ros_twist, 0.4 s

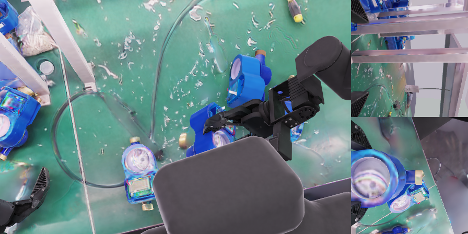R 234 -79 152, -10 72 -68, 53 62 58, 78. L 295 337 237, 84 -53 -7, -54 -84 -1, 108. Camera 68 56 1176, 23 -6 -97, -24 -97 0

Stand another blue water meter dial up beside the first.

right_twist: {linear: {x: -0.002, y: 0.016, z: -0.008}, angular: {x: -0.14, y: 0.26, z: -0.66}}
right_gripper: {position: 0.037}
left_twist: {linear: {x: 0.000, y: 0.000, z: 0.000}, angular: {x: 0.00, y: 0.00, z: 0.00}}
left_gripper: {position: 0.108}
